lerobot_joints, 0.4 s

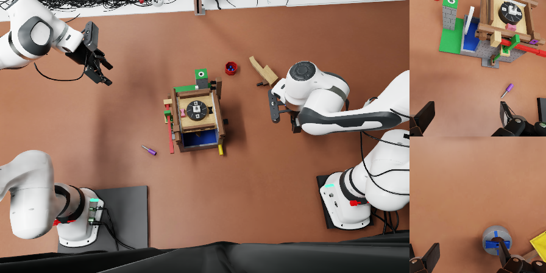R joints 59 -23 -19 -160 -19 129 -33, 259 -336 157, -2 -20 -98, 100 -3 -2, 82. L joints -83 -25 71 -133 -10 120 70, 433 351 275, -20 -50 -84, -95 -10 28, 88. Camera -165 28 1171, 35 -1 -94, -6 -100 -1
{"right_j1.pos": 59.0, "right_j2.pos": -22.6, "right_j3.pos": -18.7, "right_j4.pos": -160.4, "right_j5.pos": -19.3, "right_j6.pos": 129.1, "right_j7.pos": -32.9, "right_grip.pos": 93, "left_j1.pos": -83.3, "left_j2.pos": -25.1, "left_j3.pos": 71.0, "left_j4.pos": -132.9, "left_j5.pos": -9.8, "left_j6.pos": 120.2, "left_j7.pos": 70.5, "left_grip.pos": 100}

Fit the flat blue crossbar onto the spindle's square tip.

{"right_j1.pos": 53.3, "right_j2.pos": -19.4, "right_j3.pos": -22.9, "right_j4.pos": -162.6, "right_j5.pos": -26.2, "right_j6.pos": 134.8, "right_j7.pos": -35.3, "right_grip.pos": 92, "left_j1.pos": -83.3, "left_j2.pos": -25.1, "left_j3.pos": 71.0, "left_j4.pos": -132.9, "left_j5.pos": -9.8, "left_j6.pos": 120.2, "left_j7.pos": 70.5, "left_grip.pos": 100}
